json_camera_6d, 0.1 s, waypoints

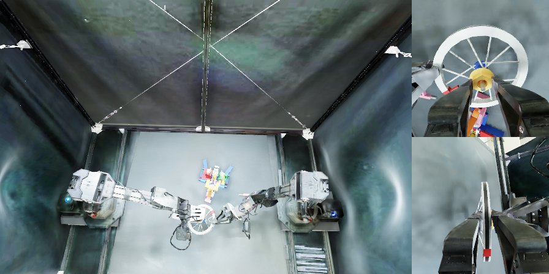R 39 383 1117, -84 54 6, -39 -52 -76, 9. L -31 365 1125, 38 52 77, -92 10 39, 23. Camera 1269, 3 -43 -90
{"right": {"position": [0.039, 0.383, 1.117], "rotation": [0.377, 0.664, -0.646, -0.387, -0.521, -0.761], "gripper": 0.009}, "left": {"position": [-0.031, 0.365, 1.125], "rotation": [-0.122, 0.849, -0.514, -0.917, 0.101, 0.386], "gripper": 0.023}}

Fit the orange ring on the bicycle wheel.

{"right": {"position": [0.037, 0.382, 1.116], "rotation": [0.378, 0.662, -0.647, -0.381, -0.526, -0.761], "gripper": 0.000}, "left": {"position": [-0.031, 0.366, 1.126], "rotation": [-0.123, 0.853, -0.507, -0.917, 0.098, 0.387], "gripper": 0.044}}
